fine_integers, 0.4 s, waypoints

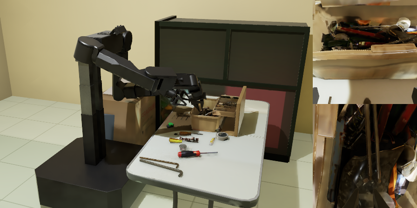R 553 103 107, 21 27 -94, 94 19 27, 15. L 437 230 98, 92 -1 -38, -1 -100 0, 99. Camera 936 -1734 818, -32 88 -34, 94 34 0
55264,10311,10683,19191,24263,5404,1523,43698,23015,9848,26111,-185,17412,9932

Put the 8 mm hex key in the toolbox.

53320,7995,17588,18678,24613,6194,2546,43602,23118,9650,26112,-185,17413,9911
